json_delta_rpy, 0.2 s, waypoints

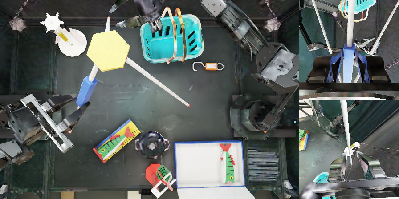R 274 78 369, -21 87 -44, 73 44 52, 30. L 37 163 399, 60 -72 -35, 76 65 -1, 20. Camera -1 3 888, 9 -1 -100, 0 -100 1

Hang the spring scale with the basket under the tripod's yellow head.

{"right": {"position": {"x": 2.1, "y": -6.5, "z": 3.5}, "rotation": {"roll": 0.0, "pitch": 1.4, "yaw": -3.6}, "grip": 0.93}, "left": {"position": {"x": 0.1, "y": 0.0, "z": -13.1}, "rotation": {"roll": -0.6, "pitch": 0.5, "yaw": 0.0}, "grip": 0.00}}
